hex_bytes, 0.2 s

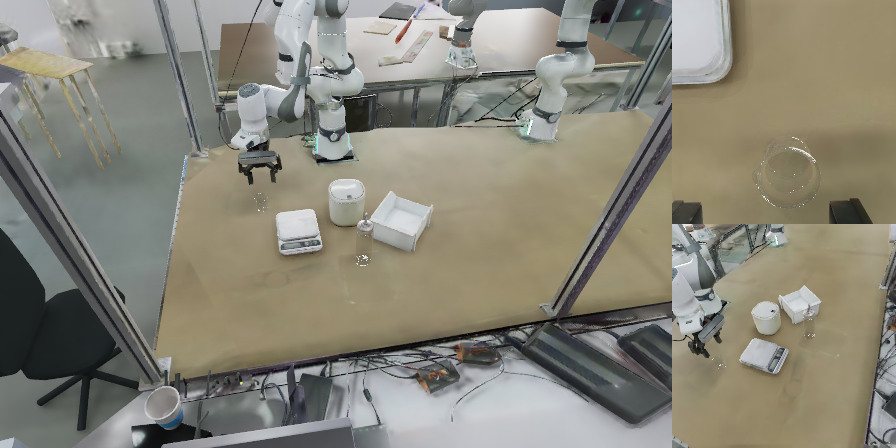R -272 918 1223, -1 100 1, -99 -1 -16, 64. Camera 1051, 0 68 74, 100 0 0

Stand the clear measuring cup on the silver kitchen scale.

7BA87F929800800800000
